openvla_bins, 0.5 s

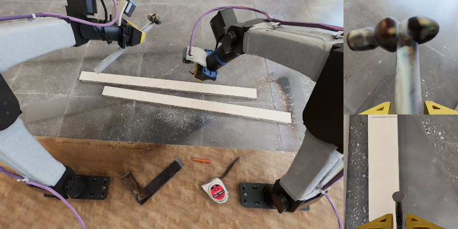R 93 -154 584, -47 19 86, 15 -95 29, 6. L -110 -285 535, 76 -26 60, 58 68 -45, 22. Camera 577, -2 -36 -93

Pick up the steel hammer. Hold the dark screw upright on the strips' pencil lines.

165 105 127 123 190 98 0 121 84 167 175 87 154 0
